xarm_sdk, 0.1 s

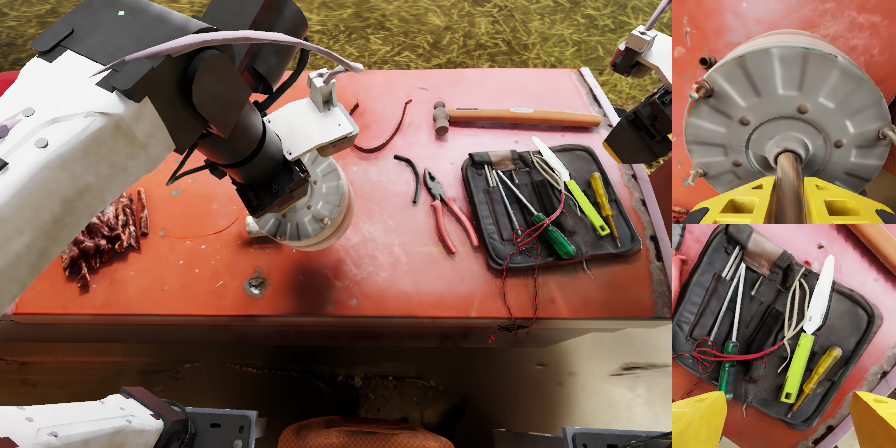R 385 -268 189, 21 20 -96, 66 -76 -1, 63. L 280 165 214, 23 -16 -96, -82 -56 -10, 13. Camera 45 86 613, 42 4 -91, 5 -100 -2
right.set_servo_cartesian([384.8, -268.1, 188.7, -179.2, -16.9, 40.7])
right.set_gripper_position(567)
left.set_servo_cartesian([279.8, 164.9, 214.0, -173.8, -15.0, -57.0])
left.set_gripper_position(119)

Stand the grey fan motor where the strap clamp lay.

right.set_servo_cartesian([384.6, -267.9, 188.5, -179.2, -16.8, 40.7])
right.set_gripper_position(569)
left.set_servo_cartesian([265.0, 116.8, 194.3, -176.6, -15.6, -76.1])
left.set_gripper_position(0)
